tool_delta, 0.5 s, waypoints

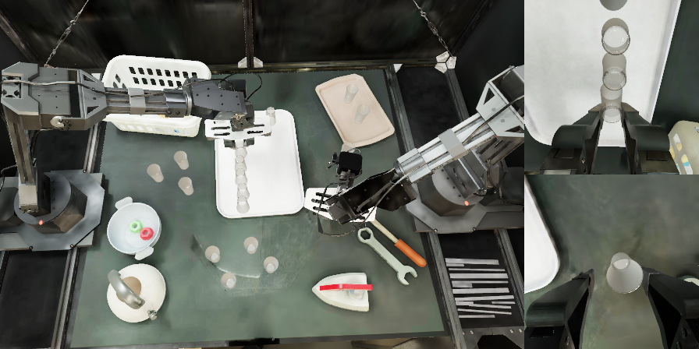R 173 798 268, 5 96 29, 98 1 -21, 52. L -55 787 436, 0 98 18, -100 1 -9, 26. Camera 842, 0 91 41, 100 0 0

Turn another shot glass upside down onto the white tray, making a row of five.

R502504503499501500501 L505502506497501500494
